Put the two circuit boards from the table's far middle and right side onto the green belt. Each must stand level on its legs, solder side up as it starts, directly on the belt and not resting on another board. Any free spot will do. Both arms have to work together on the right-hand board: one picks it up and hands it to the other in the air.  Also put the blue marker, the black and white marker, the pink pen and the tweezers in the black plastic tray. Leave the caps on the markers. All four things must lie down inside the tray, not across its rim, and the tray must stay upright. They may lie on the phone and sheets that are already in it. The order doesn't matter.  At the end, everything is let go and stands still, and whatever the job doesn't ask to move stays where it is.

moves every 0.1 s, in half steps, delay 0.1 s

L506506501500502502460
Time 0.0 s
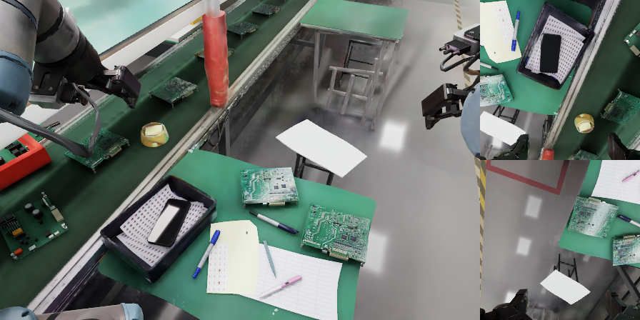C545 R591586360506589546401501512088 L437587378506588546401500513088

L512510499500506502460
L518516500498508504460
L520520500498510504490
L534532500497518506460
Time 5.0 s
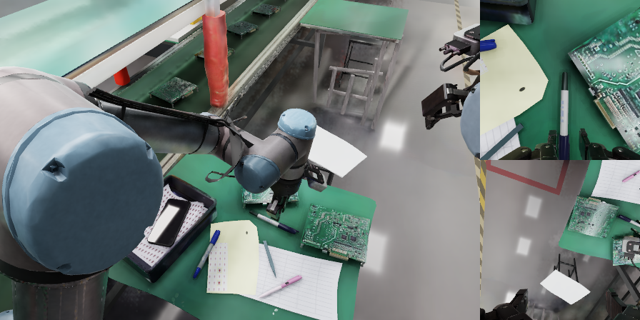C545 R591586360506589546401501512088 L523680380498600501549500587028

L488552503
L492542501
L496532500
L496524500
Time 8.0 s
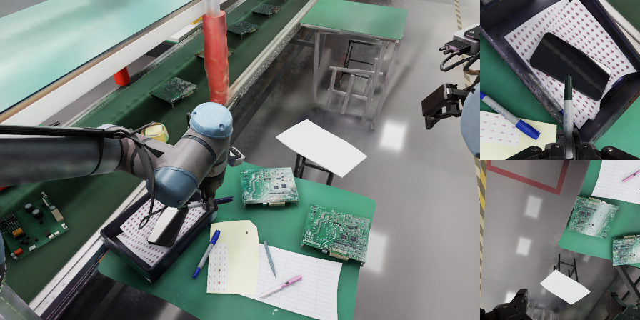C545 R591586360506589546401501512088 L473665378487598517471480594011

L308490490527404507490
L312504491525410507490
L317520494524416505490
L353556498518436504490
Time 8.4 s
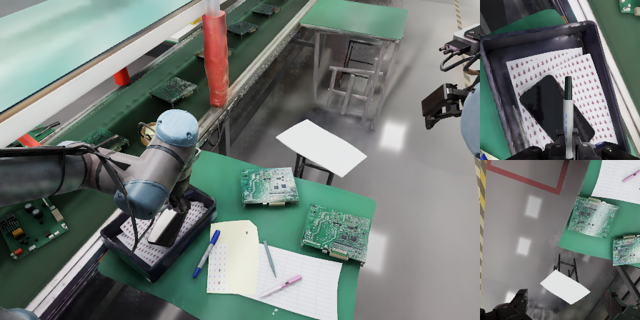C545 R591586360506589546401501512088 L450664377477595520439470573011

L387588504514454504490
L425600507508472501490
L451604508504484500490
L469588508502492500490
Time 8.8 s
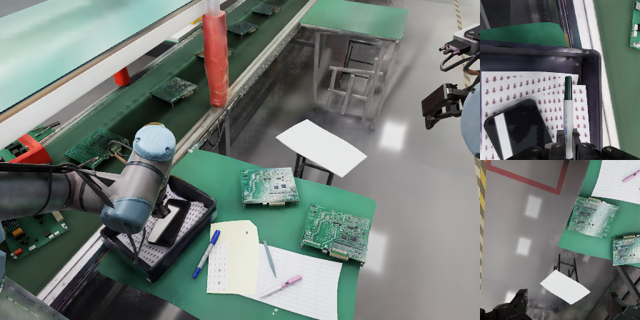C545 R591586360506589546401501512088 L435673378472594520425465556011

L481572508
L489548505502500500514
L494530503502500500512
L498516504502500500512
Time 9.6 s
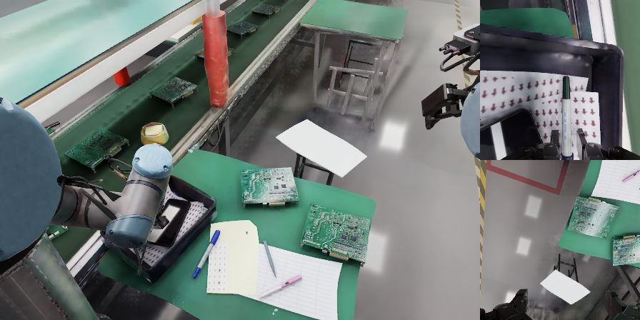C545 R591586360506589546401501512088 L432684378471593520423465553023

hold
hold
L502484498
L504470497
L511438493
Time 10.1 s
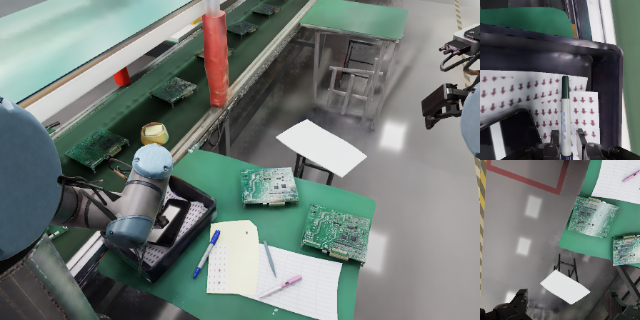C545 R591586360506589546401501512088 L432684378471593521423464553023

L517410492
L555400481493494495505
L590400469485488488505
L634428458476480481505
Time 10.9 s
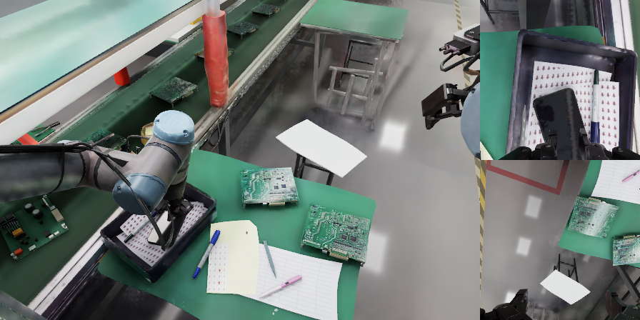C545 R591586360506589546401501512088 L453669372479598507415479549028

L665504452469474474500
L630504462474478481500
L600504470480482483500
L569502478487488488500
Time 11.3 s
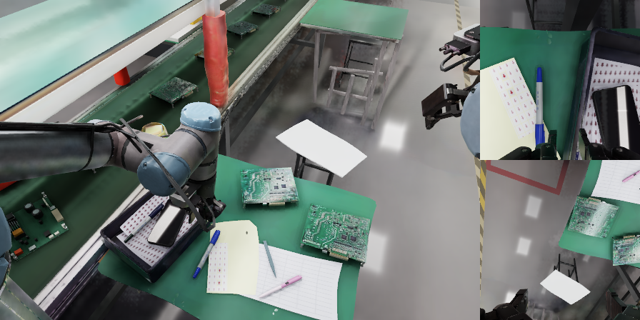C545 R591586360506589546401501512088 L473669367490599492409494541028

L548502486491492493500
L529500492495496495500
L517500496
L508500497
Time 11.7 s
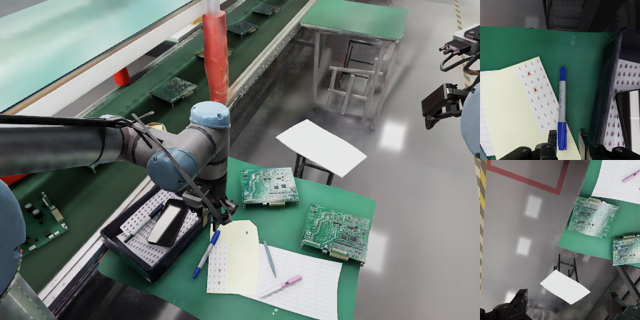C545 R591586360506589546401501512088 L479670365494599488407499537028

L504500499
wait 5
L497510494504500500500
L494520485508500499500
L488542470516502498500
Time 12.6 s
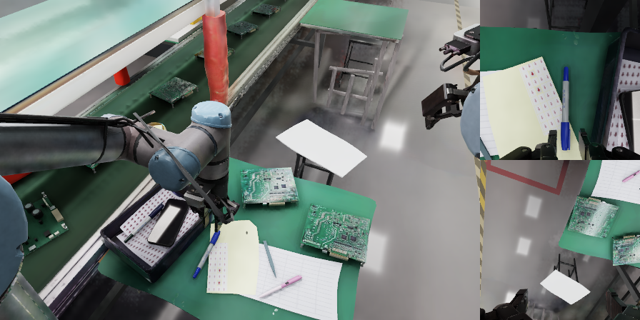C545 R591586360506589546401501512088 L480670364495599487407500537028

L483558458525502497500
L481570455525504497500
L483578458525504497500
L486570468516502498500
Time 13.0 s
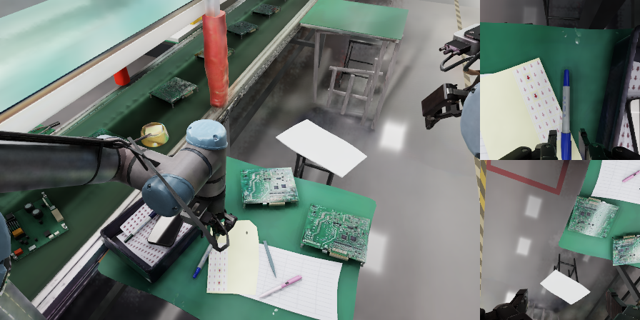C545 R591586360506589546401501512088 L479677359496600496408498538028

L491562479510502499500
L494550487
L495540493
L496532498
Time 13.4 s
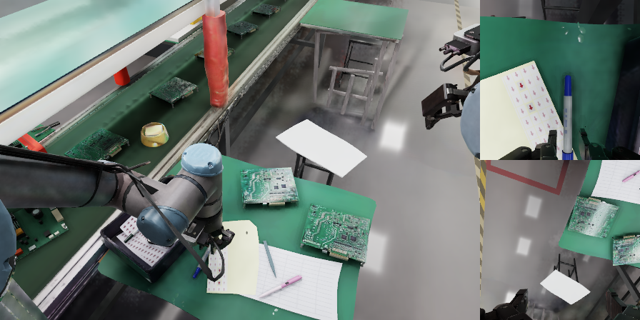C545 R591586360506589546401501512088 L478684357497600501408497539028

L496524500
L498518500
L498512500
L498508500502500500472
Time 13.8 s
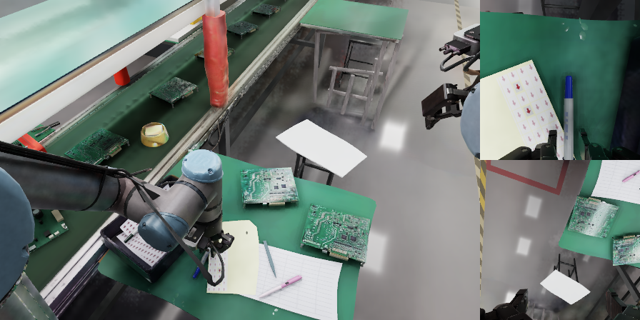C545 R591586360506589546401501512088 L478687357497600501408497539028

L498506500502500500472
L498504500500500500472
hold
L498500498500500500487
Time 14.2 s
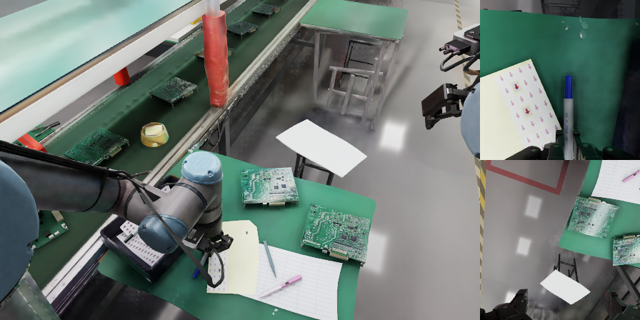C545 R591586360506589546401501512088 L477688357497600501408497539012

L498500498500500500489
L498500498500500500489
L500488498500500500489
L502476498
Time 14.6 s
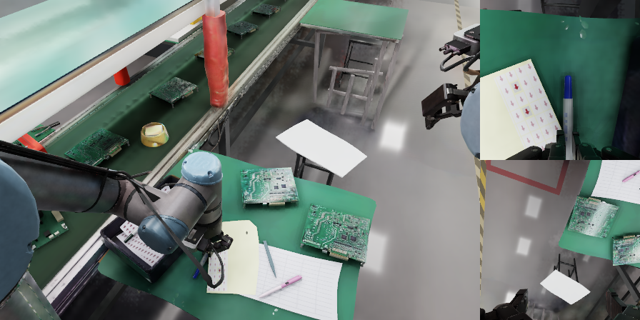C545 R591586360506589546401501512088 L477688357497600502408497539011

L504448497
L508420497
L511384495
L513358494
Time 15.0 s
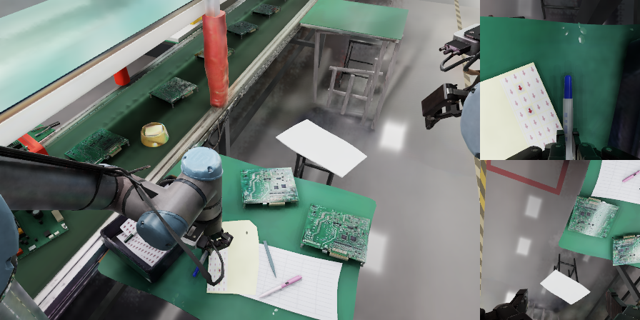C545 R591586360506589546401501512088 L478682356497600501408496539011

L475360509503506504490
L436372526507512511490
L391408547510518517490
L357440565511522522490
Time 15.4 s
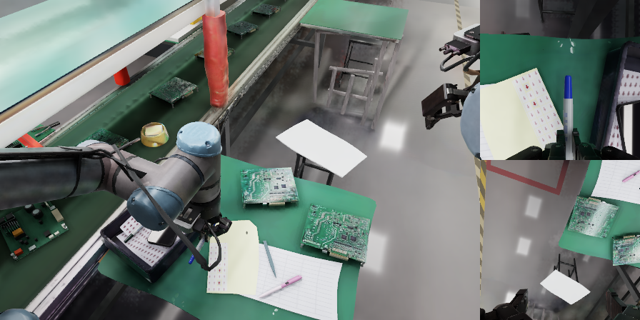C545 R591586360506589546401501512088 L476668357495600502409494541011

L336466574513526524490
L323482581515528526490
L331510576513526524490
L344532571513524524490
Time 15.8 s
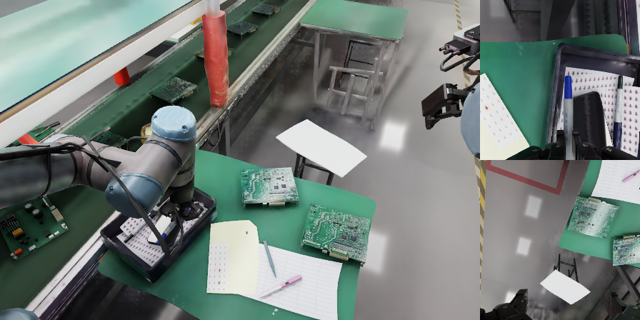C545 R591586360506589546401501512088 L457662366486599509414484549011

L381564554508516517490
L412590540506510513490
L444596525503506506490
L466594516
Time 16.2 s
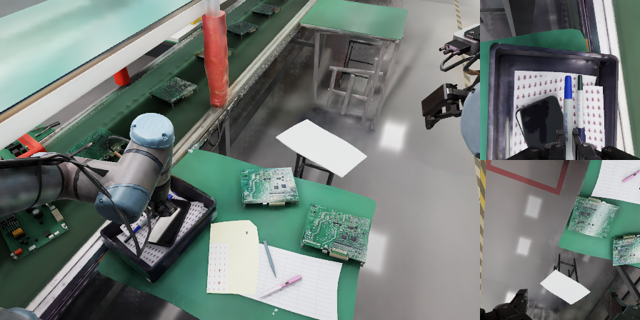C545 R591586360506589546401501512088 L442669373479597514420475555011

L479578509
L487564506
L494542503500500500514
L496526501500500500512
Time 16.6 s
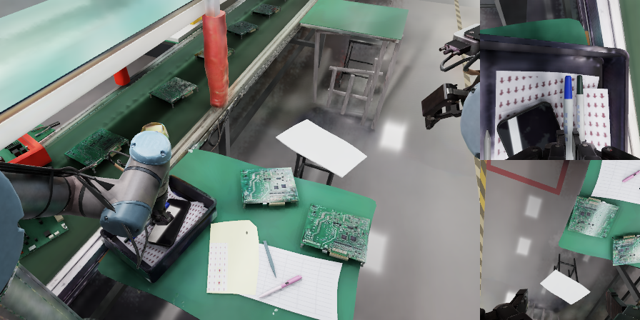C545 R591586360506589546401501512088 L438679375479596515421474555011

L498514502500500500512
L500506502500500500512
hold
hold
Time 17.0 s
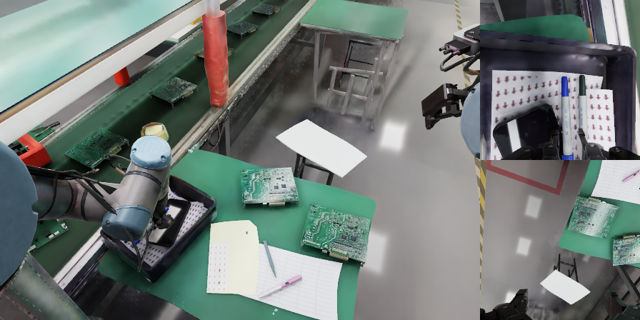C545 R591586360506589546401501512088 L438681375479596515421474555023

hold
hold
hold
hold
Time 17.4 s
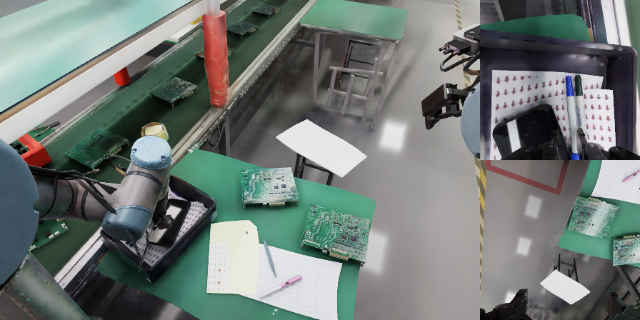C545 R591586360506589546401501512088 L438682375479596515421474555023

hold
L500484498
L502468496
L511436491
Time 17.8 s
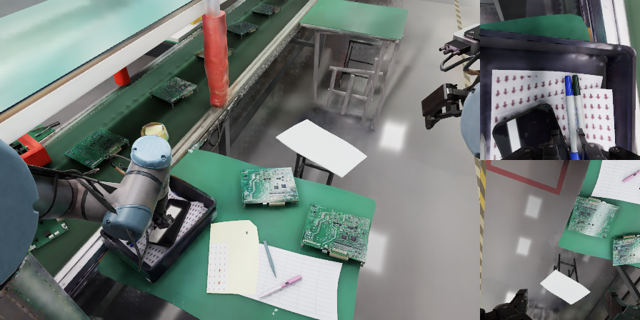C545 R591586360506589546401501512088 L438681375479597515421474555023

L520410488500502500500
L564412470494508499505
L605422452490516499505
L643448437486522496505
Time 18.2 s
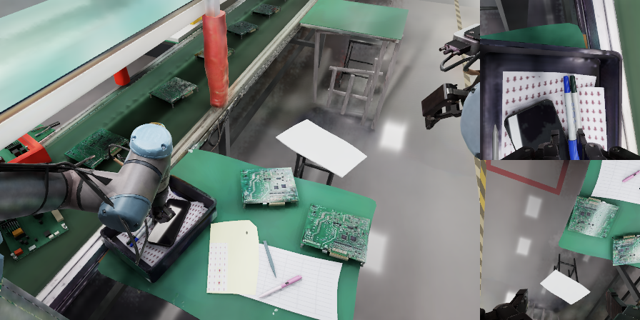C545 R591586360506589546401501512088 L441672374479597515422474556023

L671470424484526496505
L685486418482530496500
L694496413482530496500
L698502412482532496500
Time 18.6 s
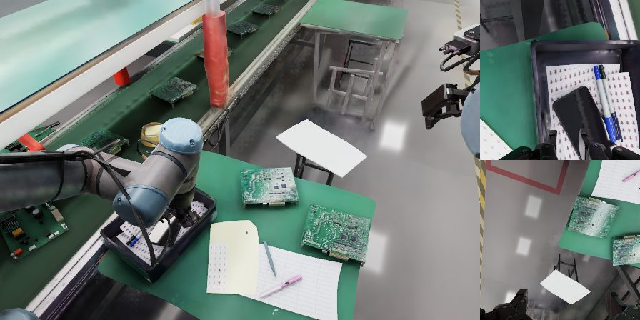C545 R591586360506589546401501512088 L460667366482598511427479566028

L700506412480532496500
L703508410480532496500
L703508410480532496500
L703508410480532498500
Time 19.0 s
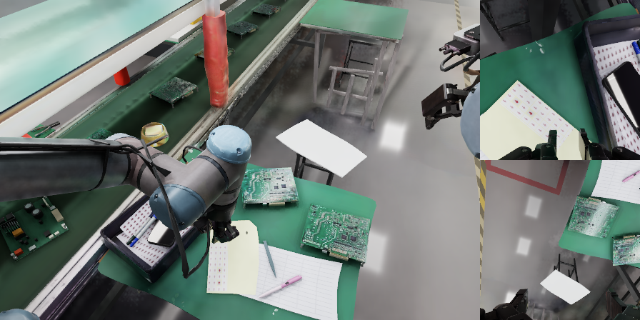C545 R591586360506589546401501512088 L484668356484599505437486576028

L701508410480532498500
L690508415482530498500
L681508420482530496500
L654508430486524496500
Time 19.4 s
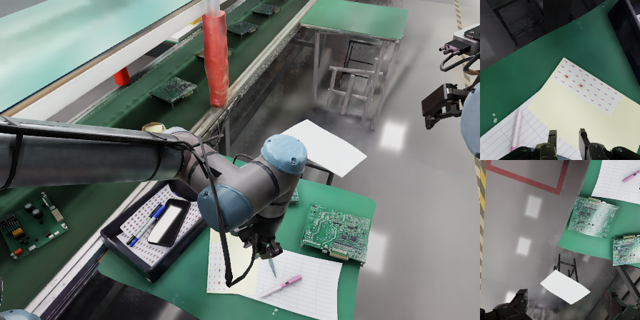C545 R591586360506589546401501512088 L508668346486599499447493585028

L630506442488520497500
L592506457492514499500
L562504469494510499500
L541504479496506500500
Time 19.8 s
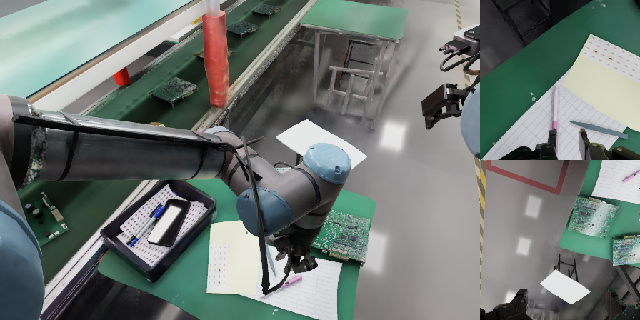C545 R591586360506589546401501512088 L524669339487599496455498589028

L528502485
L522502489498504500500
L517502492
L513502494
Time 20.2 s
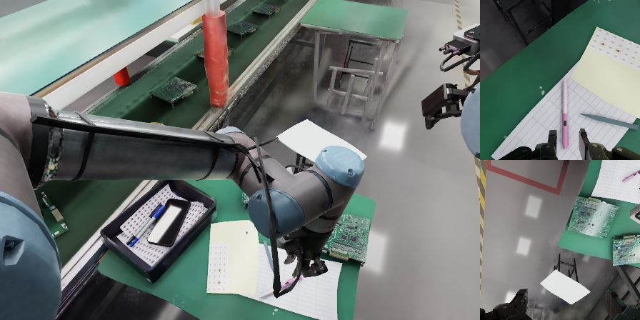C545 R591586360506589546401501512088 L528669337487599495457499590028

L509502495
L504502497
hold
hold
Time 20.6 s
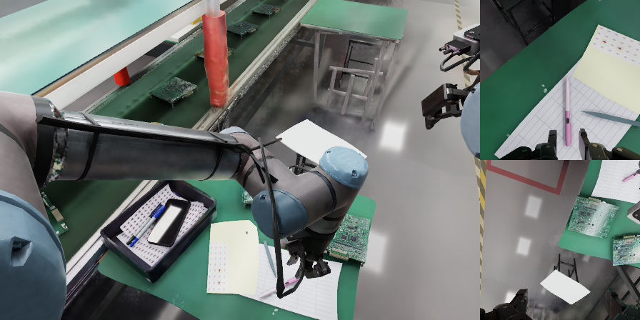C545 R591586360506589546401501512088 L530669336487599495457499591028

hold
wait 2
L492510499500498496489
L484522496503498492489
L469544492506496485489
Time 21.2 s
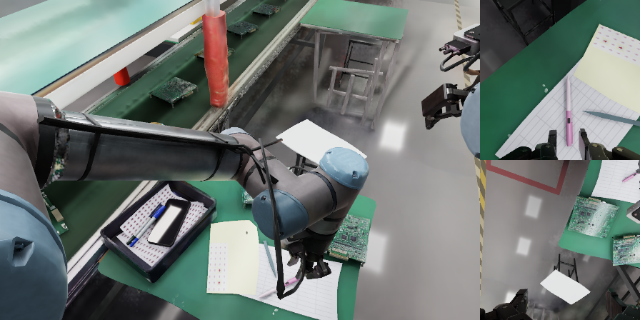C545 R591586360506589546401501512088 L530670336487599494458500591028

L457560491509494479490
L455572490511494479500
L457578491511494479500
L468570494508494485500
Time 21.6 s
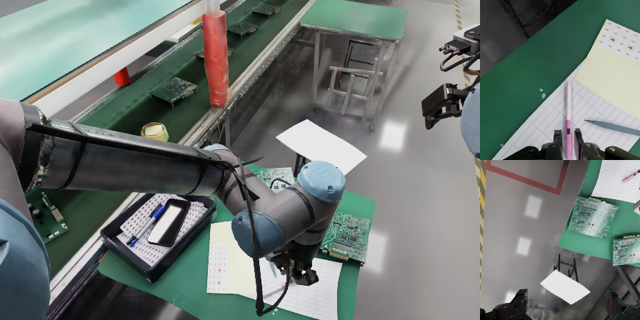C545 R591586360506589546401501512088 L526677335495600497456500590017

L480560496505496491500
L488548499503498494500
L494540499
L496530500
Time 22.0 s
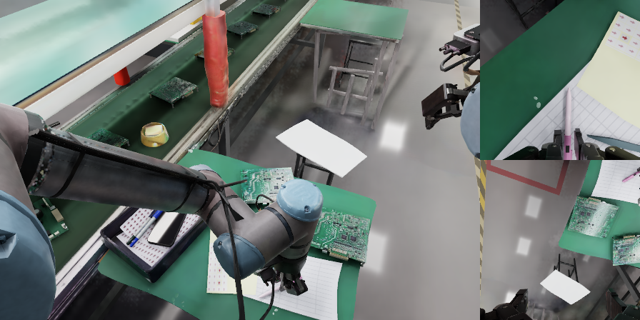C545 R591586360506589546401501512088 L523684334500600500454500589017

L498524500
L498516500
L498510500
L498506500
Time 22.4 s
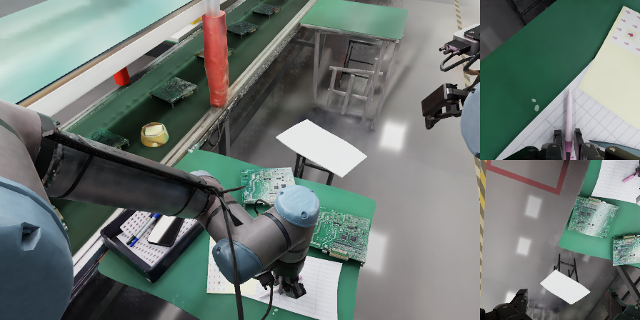C545 R591586360506589546401501512088 L523687334500600500454500589017

L498504502
L498502502500500500483
L500502502500500500483
L500500500500500500483
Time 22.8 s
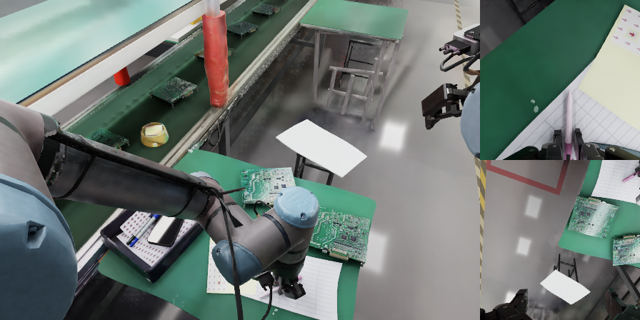C545 R591586360506589546401501512088 L522688334500600500454500589017

hold
L500500500500500500492
L500500500500500500492
L500484500500500500492
L500470500
L500438500
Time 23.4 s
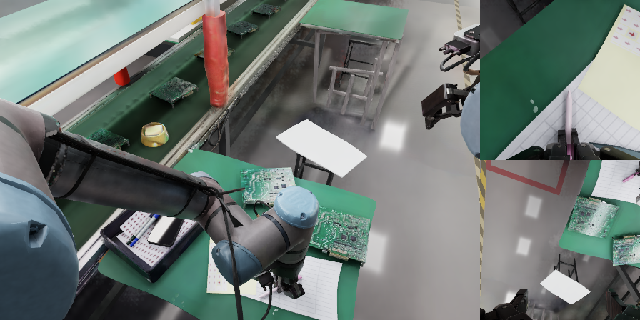C545 R591586360506589546401501512088 L522688334500600500454500589008

L502410502
L472394519502494500492
L441388535504488502492
L400408558505480505492
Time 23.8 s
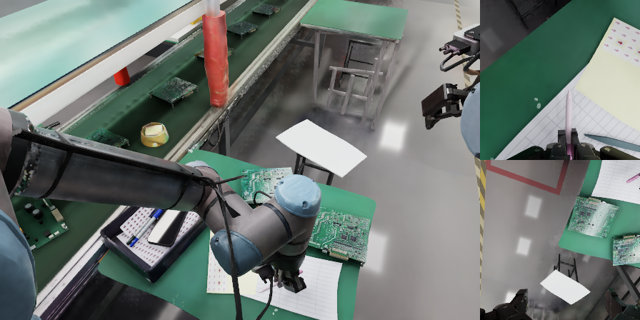C545 R591586360506589546401501512088 L521677335500600500453500588008

L366432576505474505492
L342454587507470507492
L329470594507468507492
L321476597507466507492
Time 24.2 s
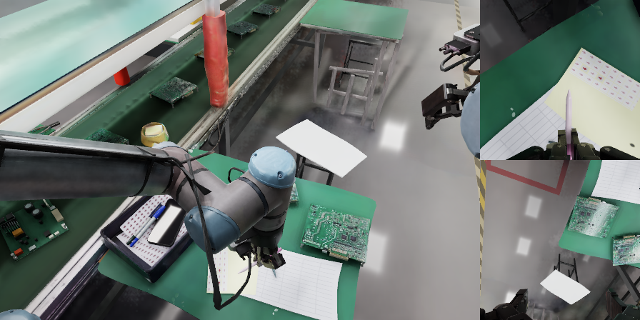C545 R591586360506589546401501512088 L507670343498600502445497584008

L319480599507466507492
L316482600507466507492
L316482600507466507492
L316484600507466507492
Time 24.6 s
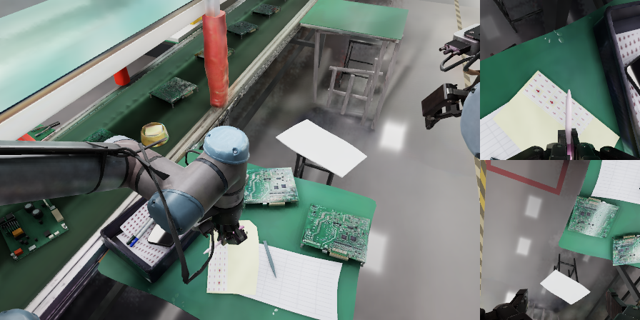C545 R591586360506589546401501512088 L486667355495600504434493575008

L316484600509466507492
L321494595507468507492
L327502594507468507492
L362538574505476505492
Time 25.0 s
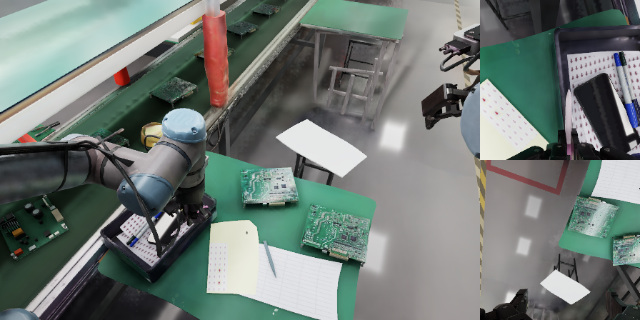C545 R591586360506589546401501512088 L461666369491599507424489563008

L394570555505482505492
L431586536504488502492
L459592521502494502492
L476580511
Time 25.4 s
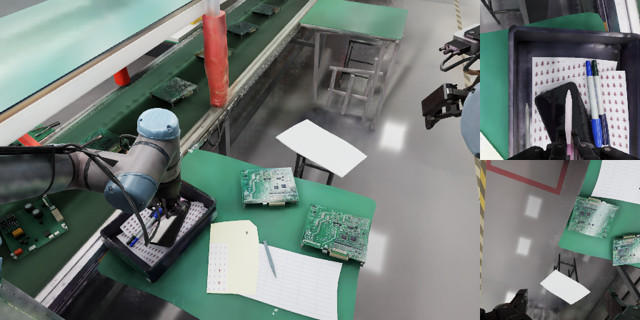C545 R591586360506589546401501512088 L450674375489599508419486557008

L487566506
L494546503500500500514
L496528501500500500512
L498516500500500500512
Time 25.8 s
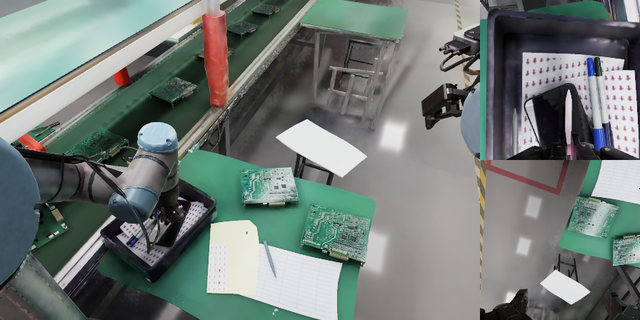C545 R591586360506589546401501512088 L448681376488599508419486557008

L498508500500500500512
hold
hold
hold
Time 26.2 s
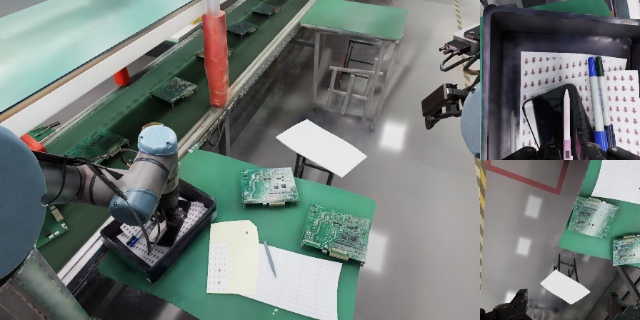C545 R591586360506589546401501512088 L448682376488599508419486557020

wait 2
L502484500
L502468498
L508434497500498500500
L515404496
L560406485496480498508
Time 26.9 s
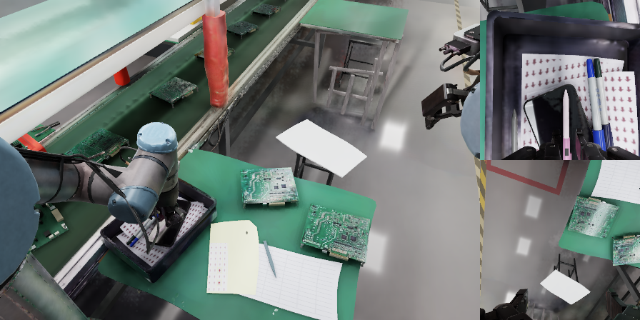C545 R591586360506589546401501512088 L448679376488599507419486557020

L604414475495464495508
L647442466491448493508
L679466458489436491508
L697486454487430490500
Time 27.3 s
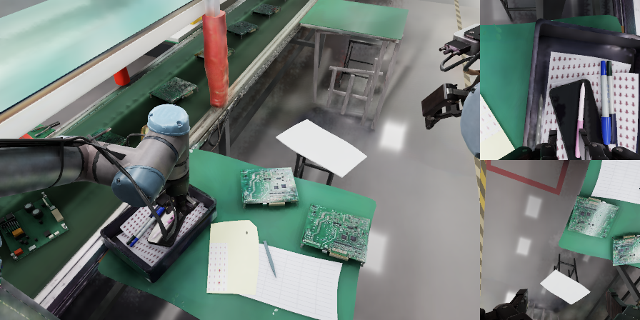C545 R591586360506589546401501512088 L461668373490599503411489544028

L708498451485426490500
L712504450483424490500
L714506450483424490500
L701506452485428490500
